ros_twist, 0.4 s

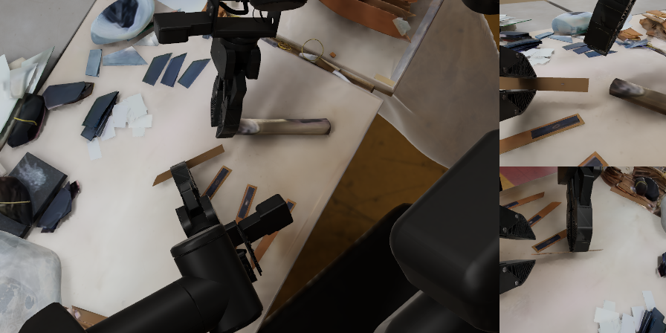R 417 38 74, -38 51 -77, 79 -25 -56, 26. L 400 133 34, 76 -21 -61, -61 10 -79, 16. Camera 147 192 1205, 16 -13 -98, -62 -79 0

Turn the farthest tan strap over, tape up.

right_twist: {linear: {x: -0.004, y: 0.016, z: -0.018}, angular: {x: 0.00, y: 0.00, z: 0.00}}
right_gripper: {position: 0.027}
left_twist: {linear: {x: -0.002, y: -0.006, z: 0.001}, angular: {x: -0.01, y: -0.08, z: -0.07}}
left_gripper: {position: 0.010}
